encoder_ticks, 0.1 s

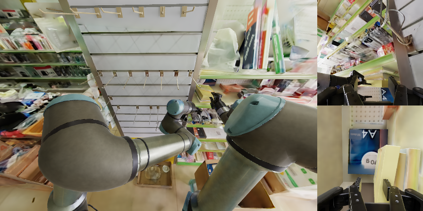R joints 56 -66 99 -34 53 91, 757 -427 94, 100 6 0, 0 1 -100, 43. L joints 37 -61 97 -184 -85 -3, 609 -263 97, 58 -60 -55, 72 70 0, 60. Camera 72 -15 594, 75 2 -67, 2 -100 -1
2684,1296,3177,1664,2646,3085,43,2472,1352,3157,-42,1083,2012,60

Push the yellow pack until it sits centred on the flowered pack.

2687,1302,3171,1666,2649,3085,43,2472,1352,3157,-42,1083,2012,60
